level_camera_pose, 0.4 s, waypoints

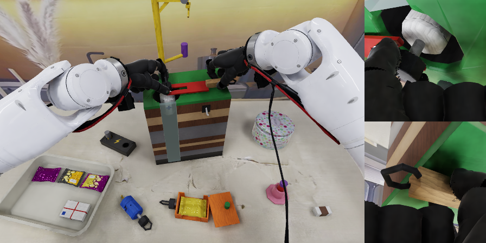R 80 383 511, -44 90 -8, 15 -1 -99, 15, tips -26 -131 204, -15 -145 199, -30 -119 117, -5 -123 123, 0 -119 94. L -61 373 492, 80 58 11, -17 4 98, 24, tips -3 122 219, 1 151 206, -11 112 130, -3 124 111, 16 121 105. Camera 673, -3 72 69, 100 4 0
R520596378456590492515499401015t500500500i500500500m500500500r500500500l500500500 L485593373580558511483504598024t500500500i500500500m500500500r500500500l500500500

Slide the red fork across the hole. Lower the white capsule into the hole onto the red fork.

R508596376456590492516499401000 L485593373581558511483504598000
